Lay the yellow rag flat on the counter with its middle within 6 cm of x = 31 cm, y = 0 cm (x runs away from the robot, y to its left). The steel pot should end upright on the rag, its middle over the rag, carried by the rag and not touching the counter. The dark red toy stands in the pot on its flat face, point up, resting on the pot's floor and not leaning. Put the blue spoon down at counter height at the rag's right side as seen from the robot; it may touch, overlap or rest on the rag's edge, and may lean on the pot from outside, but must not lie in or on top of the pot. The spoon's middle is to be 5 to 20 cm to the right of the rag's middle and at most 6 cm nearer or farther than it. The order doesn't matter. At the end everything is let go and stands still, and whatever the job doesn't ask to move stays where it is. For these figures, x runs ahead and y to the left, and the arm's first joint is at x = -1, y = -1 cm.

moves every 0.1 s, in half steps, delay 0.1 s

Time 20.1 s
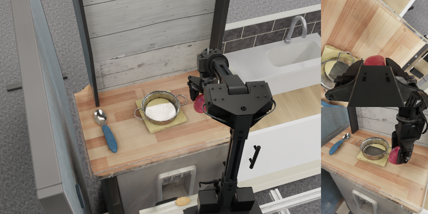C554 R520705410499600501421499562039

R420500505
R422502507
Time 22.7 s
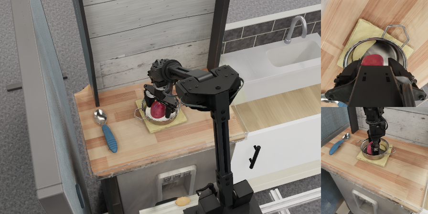C554 R499717412500600501420499560048

hold
R500468502
R500438500
R488428495502490500500
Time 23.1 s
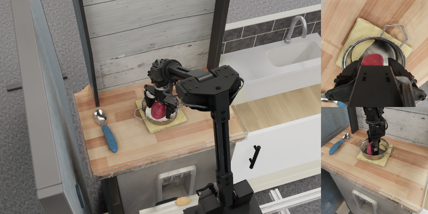C554 R499713410501600498420502560048

R473428492504480502500
R459452486504468504500
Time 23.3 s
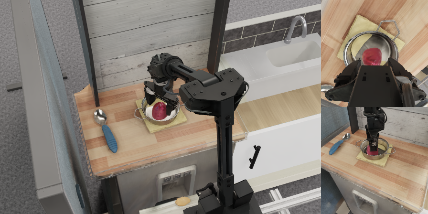C554 R497708409501600499416502555048

R455476481504462504500
R455488477502460502500
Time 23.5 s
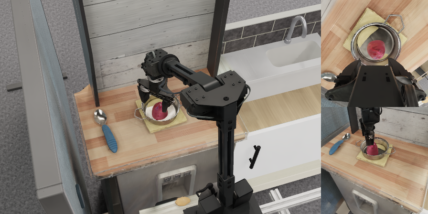C554 R493706407501600500410501543048

R452490475500458502500
R450492473500458502494
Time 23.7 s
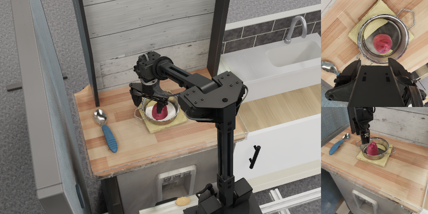C554 R490706405501600500405501533048

R450492473502458502494
R448492473502458502495
